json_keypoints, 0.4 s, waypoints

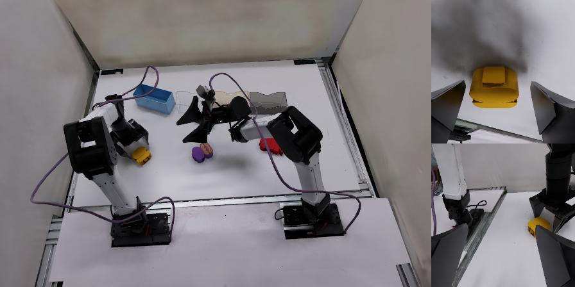R 263 128 221, -25 95 18, 93 29 -22, 85. L 303 343 35, 2 1 -100, 69 -72 1, 85. Camera -191 27 936, 48 -1 -88, -5 -100 -2
{"right": {"points": [293.6, 13.6, 199.2, 214.5, 112.5, 232.4, 311.9, 142.8, 209.3]}, "left": {"points": [300.5, 341.6, 154.8, 339.7, 305.4, 35.3, 267.1, 380.7, 34.4]}}

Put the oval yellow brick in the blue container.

{"right": {"points": [293.2, 13.7, 199.2, 214.4, 112.8, 232.5, 311.9, 142.9, 209.4]}, "left": {"points": [295.2, 340.7, 146.2, 331.0, 304.3, 25.7, 258.9, 380.2, 26.8]}}
